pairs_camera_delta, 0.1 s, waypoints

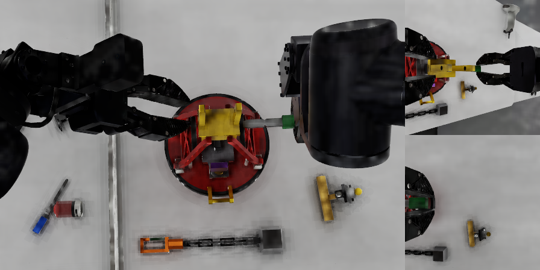R 141 -23 924, 1 25 97, 5 97 -25, 18. L -33 -29 865, 70 14 70, 6 97 -24, 24. Camera 1071, 0 -25 -97

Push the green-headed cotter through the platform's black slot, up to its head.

R: position x=+1 y=+0 z=+0 rotation rx=+0.3 ry=-0.6 rz=+0.0 grip=-18 | L: position x=+16 y=+3 z=+12 rotation rx=-0.6 ry=-0.6 rz=+0.2 grip=-1
